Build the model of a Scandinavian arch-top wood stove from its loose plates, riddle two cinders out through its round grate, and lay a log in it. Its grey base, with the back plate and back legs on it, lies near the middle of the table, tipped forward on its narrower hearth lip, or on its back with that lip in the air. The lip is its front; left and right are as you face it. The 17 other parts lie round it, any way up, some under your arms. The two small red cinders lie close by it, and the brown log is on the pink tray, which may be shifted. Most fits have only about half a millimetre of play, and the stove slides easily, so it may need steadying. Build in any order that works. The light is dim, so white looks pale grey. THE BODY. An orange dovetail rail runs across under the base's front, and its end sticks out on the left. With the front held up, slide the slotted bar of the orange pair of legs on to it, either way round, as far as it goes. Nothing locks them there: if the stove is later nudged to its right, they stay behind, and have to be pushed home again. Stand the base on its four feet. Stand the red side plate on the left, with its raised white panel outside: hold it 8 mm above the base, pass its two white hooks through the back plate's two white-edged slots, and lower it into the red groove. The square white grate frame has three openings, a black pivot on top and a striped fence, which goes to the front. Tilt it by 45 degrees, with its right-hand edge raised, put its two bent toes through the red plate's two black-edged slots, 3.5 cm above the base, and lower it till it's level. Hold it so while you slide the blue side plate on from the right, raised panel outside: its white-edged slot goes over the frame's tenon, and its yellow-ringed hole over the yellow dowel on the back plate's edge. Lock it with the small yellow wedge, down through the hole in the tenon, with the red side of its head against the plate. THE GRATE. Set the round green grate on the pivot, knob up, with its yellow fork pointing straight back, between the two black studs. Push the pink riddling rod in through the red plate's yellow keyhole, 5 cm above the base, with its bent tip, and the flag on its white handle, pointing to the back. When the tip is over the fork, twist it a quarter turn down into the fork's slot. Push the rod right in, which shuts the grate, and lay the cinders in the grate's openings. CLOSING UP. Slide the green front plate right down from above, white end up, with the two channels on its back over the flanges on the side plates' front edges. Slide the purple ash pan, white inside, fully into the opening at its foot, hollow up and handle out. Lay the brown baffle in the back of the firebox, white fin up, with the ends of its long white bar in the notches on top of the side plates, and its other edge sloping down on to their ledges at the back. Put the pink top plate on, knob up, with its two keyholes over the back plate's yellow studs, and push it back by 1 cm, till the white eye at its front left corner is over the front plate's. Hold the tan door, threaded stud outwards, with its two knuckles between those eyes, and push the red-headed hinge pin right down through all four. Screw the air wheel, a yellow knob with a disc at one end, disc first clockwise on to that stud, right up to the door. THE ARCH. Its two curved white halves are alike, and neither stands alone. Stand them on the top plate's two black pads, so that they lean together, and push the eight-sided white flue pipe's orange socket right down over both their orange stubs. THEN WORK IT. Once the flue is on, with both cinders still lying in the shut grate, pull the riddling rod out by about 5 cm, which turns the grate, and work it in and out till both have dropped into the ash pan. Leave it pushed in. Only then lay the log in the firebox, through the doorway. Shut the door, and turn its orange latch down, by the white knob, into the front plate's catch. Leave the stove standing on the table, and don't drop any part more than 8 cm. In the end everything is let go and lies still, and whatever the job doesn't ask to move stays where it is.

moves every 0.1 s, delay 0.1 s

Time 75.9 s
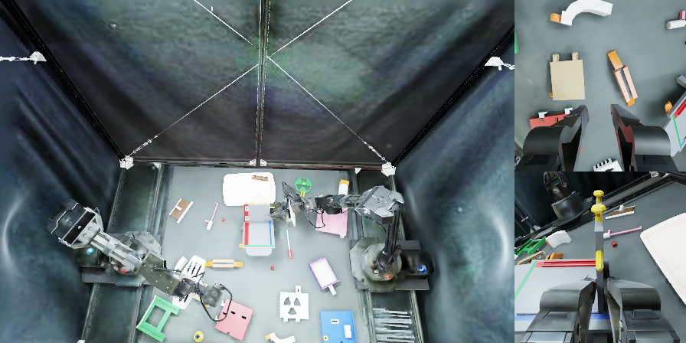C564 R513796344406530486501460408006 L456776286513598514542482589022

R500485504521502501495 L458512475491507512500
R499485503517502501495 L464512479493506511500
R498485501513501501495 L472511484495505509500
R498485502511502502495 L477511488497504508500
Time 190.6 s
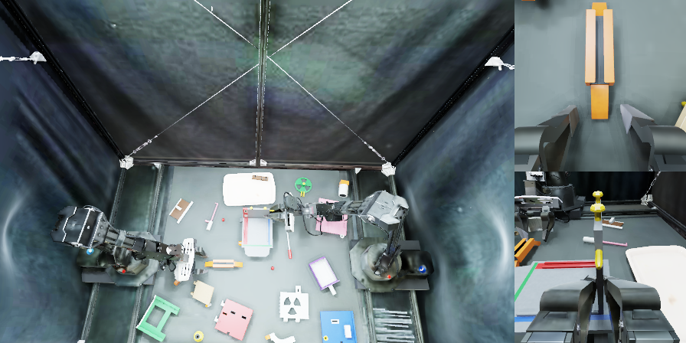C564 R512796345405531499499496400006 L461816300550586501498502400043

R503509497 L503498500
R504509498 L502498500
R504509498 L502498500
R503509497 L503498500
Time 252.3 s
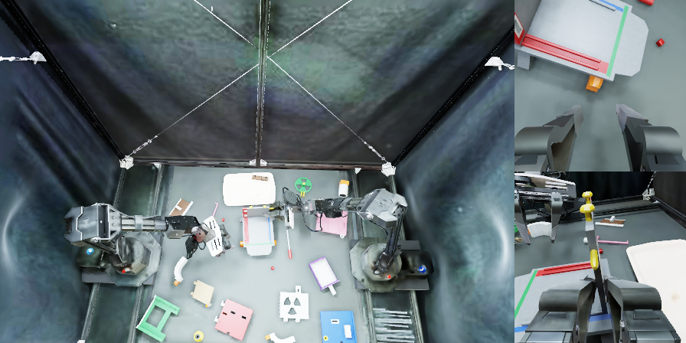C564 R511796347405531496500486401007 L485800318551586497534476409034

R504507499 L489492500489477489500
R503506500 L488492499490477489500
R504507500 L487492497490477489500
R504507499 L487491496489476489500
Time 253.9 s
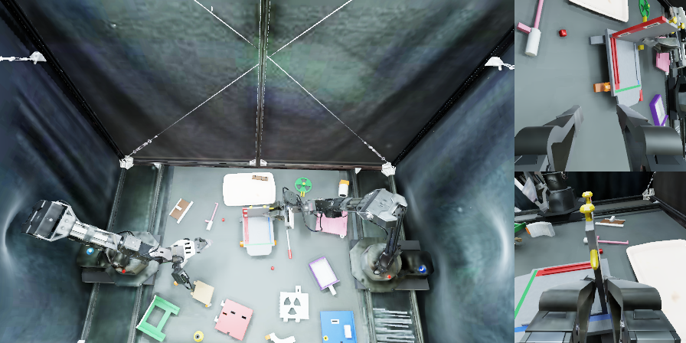C564 R511796347405531496500486401007 L466787319570565530569428494034

R504507499 L502501498
R504507500 L503500498
R504507500 L503501497
R504507500 L503501497
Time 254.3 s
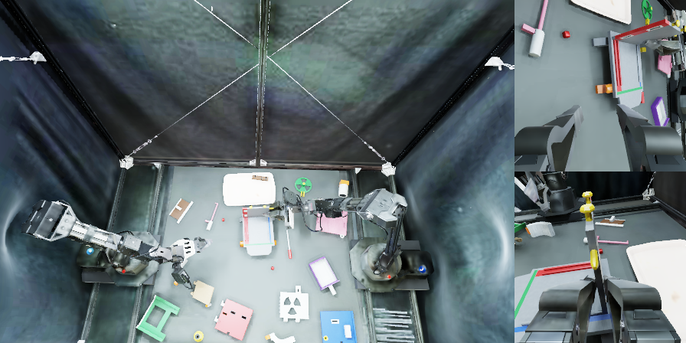C564 R511796347405531496500486401007 L465787319569565530570429494034

R504507500 L503500498
R504507499 L502500498
R503506500 L502501497
R504507500 L503500498
R504506500 L503501497
R504507500 L497498496495493500500
R504507499 L490495495489485499500
R504507500 L488491493486480500500
R503506500 L489490493484479501500
R504506499 L490490493484478502500
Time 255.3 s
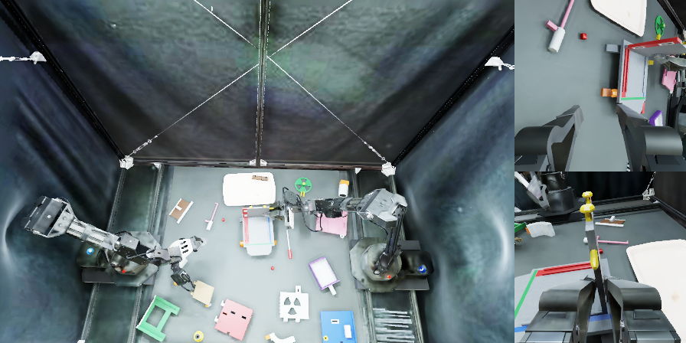C564 R511796347405531496500486401007 L460786320563570535570430515034

R504507500 L491490494484479503500
R504507500 L492491493484479504500
R504506500 L493490493484479504500
R503507499 L493491493485479505500
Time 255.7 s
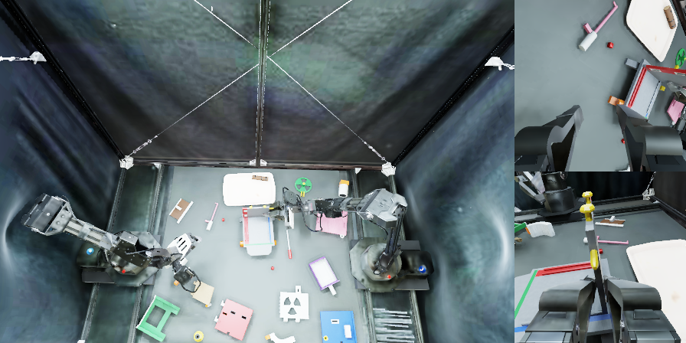C564 R511796347405531496500486401007 L454784319548580535564440548034

R504507500 L493491494485478506500
R503506500 L493492496485477507500
R504507500 L494492496485477507500
R504507500 L495492496486478507500
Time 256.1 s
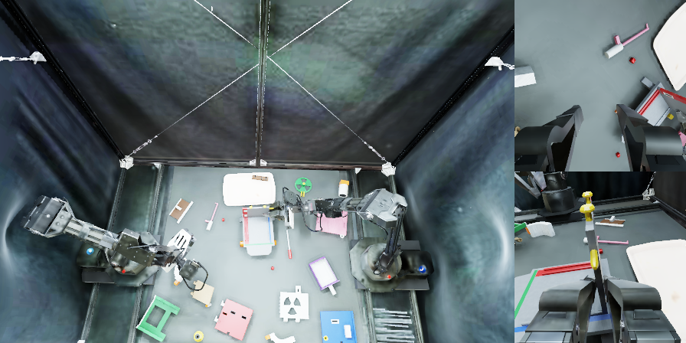C564 R511796347405531496500486401007 L450783318534589532555454570034

R504507500 L495492496486478507500
R503507499 L496492496485479507500
R504507499 L496492496485479508500
R503506500 L496492497485479508500
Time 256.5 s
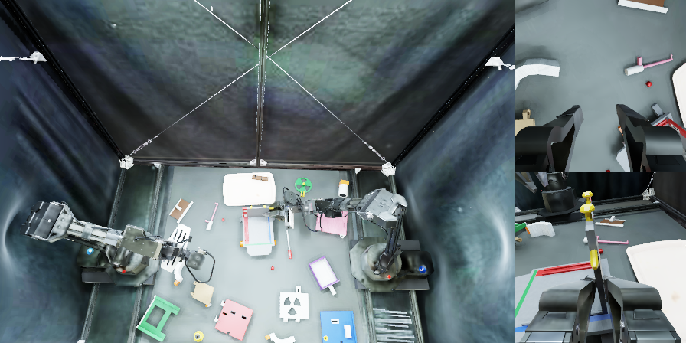C564 R511796347405531496500486401007 L444782317515597521535475590034

R504507500 L496493496485479508500
R504507499 L498493496487482506500
R504507500 L500494496489485505500
R504507500 L501494497491488504500
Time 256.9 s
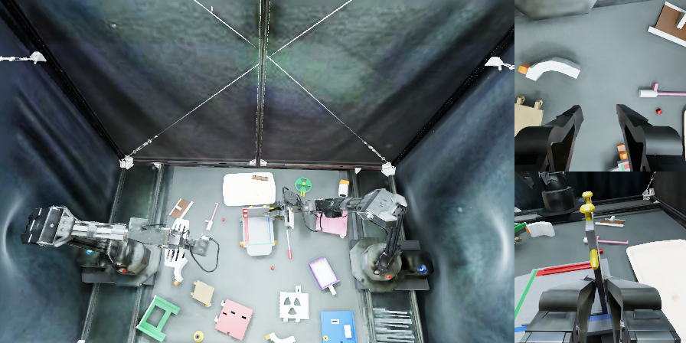C564 R511796347405531496500486401007 L441781316504600509517491598034

R504507499 L502494498492489503500
R504507500 L504495499494492502500
R503506500 L505495500496494501500
R504507499 L505496500498496501500
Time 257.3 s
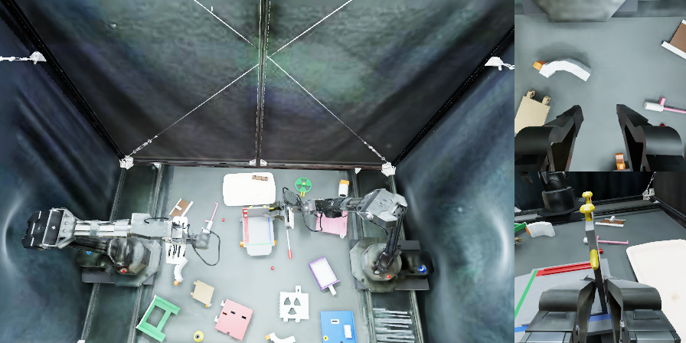C564 R511796347405531496500486401007 L439780315498600499506501600034

R504507499 L506497500
R504507500 L506497501
R504506500 L507497501
R504507499 L507497501
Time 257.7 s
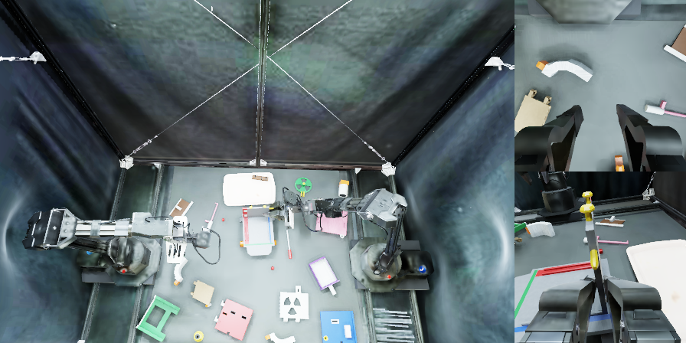C564 R511796347405531496500486401007 L439780315497600499504501600034

R504507499 L506498501
R504507500 L507497501
R504506500 L507497501
R504507499 L506497501
R503506500 L506497501
R504507499 L507497501
R504507499 L506498501
R504507499 L506497500
R504507500 L506497501
R503504498500502499494 L507497501
R503502495500503499494 L507497501
R503501493500504499494 L506497501
R502500491500503499494 L506497501
R502499490500503500494 L506497501
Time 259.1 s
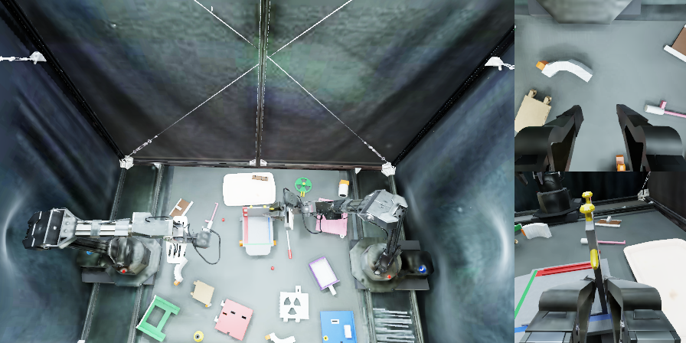C564 R511796347405531501495487401007 L439780315497600499504501600034

R501497488501503500494 L506497501
R500498489 L506497501
R500498490 L505498501
R500500491 L503499500
